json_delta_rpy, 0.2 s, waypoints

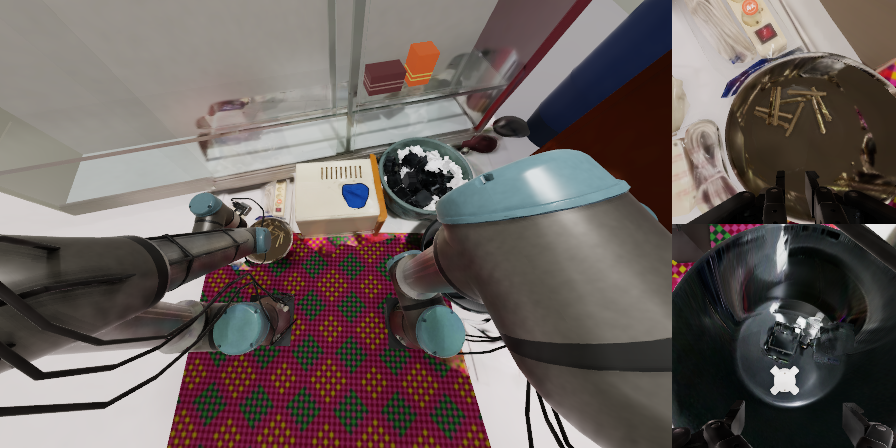R 227 -571 94, -1 0 -100, 100 -8 -1, 87. L 321 393 -37, 1 -1 -100, -47 -88 0, 22. Camera 67 9 747, 38 1 -93, 2 -100 -1

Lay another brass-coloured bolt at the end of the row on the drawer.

{"right": {"position": {"x": 0.0, "y": -0.2, "z": 0.1}}, "left": {"position": {"x": 15.8, "y": -13.4, "z": -15.8}, "rotation": {"roll": -1.9, "pitch": -0.3, "yaw": 13.9}, "grip": 0.26}}
